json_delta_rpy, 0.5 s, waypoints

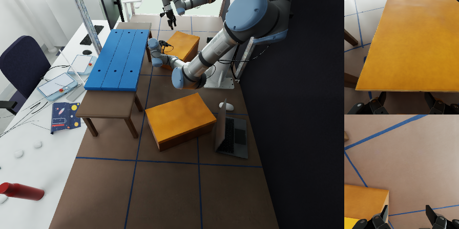R 405 -596 136, -33 19 -93, -34 -94 -7, 87. L 484 -107 94, -20 -50 -84, -90 43 -4, 88. Camera 378 1113 1013, 1 -56 -83, -100 -3 1

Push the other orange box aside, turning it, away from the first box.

{"right": {"position": {"x": 3.8, "y": 40.6, "z": -11.5}, "rotation": {"roll": 0.0, "pitch": 4.0, "yaw": -2.1}}, "left": {"position": {"x": -0.4, "y": 9.1, "z": 7.8}, "rotation": {"roll": 0.8, "pitch": 0.5, "yaw": 2.5}}}
